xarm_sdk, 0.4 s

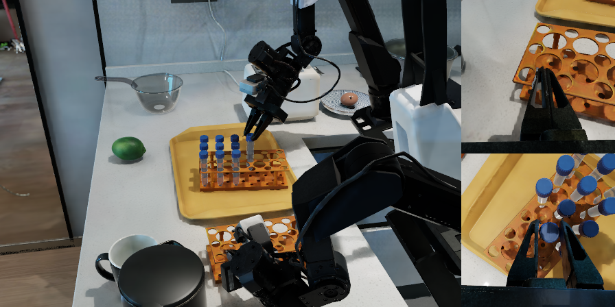R 347 -214 135, 53 40 -75, 61 -80 0, 20. L 429 119 67, 38 -88 -30, -92 -39 -4, 0. Camera 491 745 658, -8 -85 -51, -100 10 0
right.set_servo_cartesian([347.1, -214.1, 134.6, -179.9, -41.8, 37.2])
right.set_gripper_position(169)
left.set_servo_cartesian([429.4, 118.7, 66.9, -172.9, -72.5, -74.1])
left.set_gripper_position(0)

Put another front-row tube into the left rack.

right.set_servo_cartesian([343.1, -198.6, 190.9, -180.7, -42.5, 38.5])
right.set_gripper_position(77)
left.set_servo_cartesian([422.8, 122.2, 51.5, -180.7, -70.7, -66.1])
